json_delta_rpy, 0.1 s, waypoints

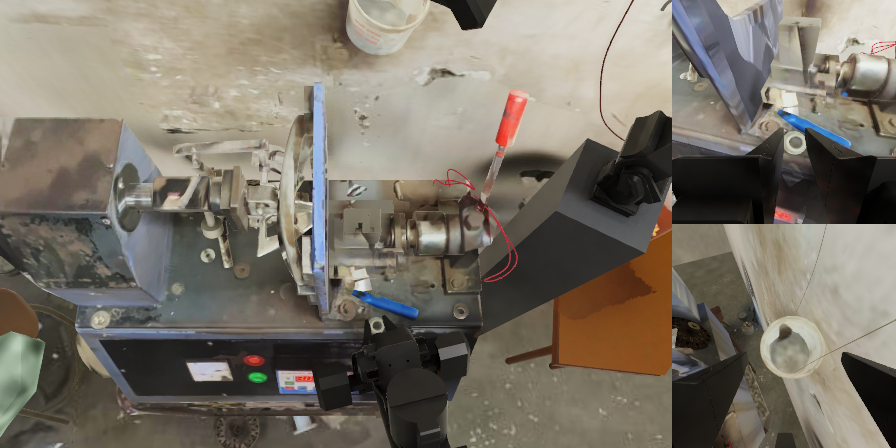R 350 -310 282, 76 0 -65, 0 -100 0, 86. L 229 53 53, 57 -62 -54, -74 -67 -2, 16. Camera 228 166 757, 15 -29 -95, -88 -48 0

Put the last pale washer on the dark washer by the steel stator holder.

{"right": {"position": {"x": -0.2, "y": -0.3, "z": 0.4}, "rotation": {"roll": 0.0, "pitch": -0.1, "yaw": 0.0}}, "left": {"position": {"x": -46.7, "y": -43.0, "z": -0.9}, "rotation": {"roll": -1.4, "pitch": -0.6, "yaw": -5.1}, "grip": 0.11}}
